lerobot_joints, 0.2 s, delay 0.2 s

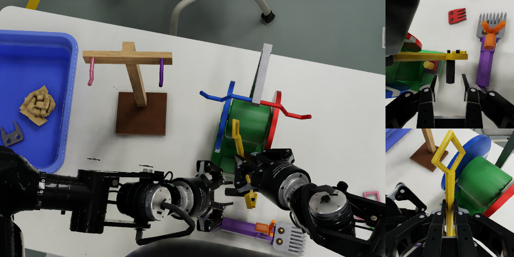R joints 56 -24 -3 93 83 -12 24, 360 2 172, 44 56 -70, 74 -67 -7, 12. L joints -44 17 -3 -95 -31 36 -4, 301 17 101, 38 -51 -77, -92 -24 -30, 39. Camera 78 32 1034, 35 9 -93, 25 -97 0
{"right_j1.pos": 55.6, "right_j2.pos": -24.1, "right_j3.pos": -3.3, "right_j4.pos": 93.3, "right_j5.pos": 82.7, "right_j6.pos": -12.0, "right_j7.pos": 24.2, "right_grip.pos": 14, "left_j1.pos": -44.2, "left_j2.pos": 17.4, "left_j3.pos": -2.6, "left_j4.pos": -95.2, "left_j5.pos": -30.9, "left_j6.pos": 36.1, "left_j7.pos": -4.2, "left_grip.pos": 45}

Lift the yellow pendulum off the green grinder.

{"right_j1.pos": 55.4, "right_j2.pos": -21.7, "right_j3.pos": -1.3, "right_j4.pos": 92.1, "right_j5.pos": 83.5, "right_j6.pos": -15.0, "right_j7.pos": 24.8, "right_grip.pos": 0, "left_j1.pos": -46.1, "left_j2.pos": 16.3, "left_j3.pos": 0.1, "left_j4.pos": -93.6, "left_j5.pos": -33.6, "left_j6.pos": 34.4, "left_j7.pos": -6.0, "left_grip.pos": 44}
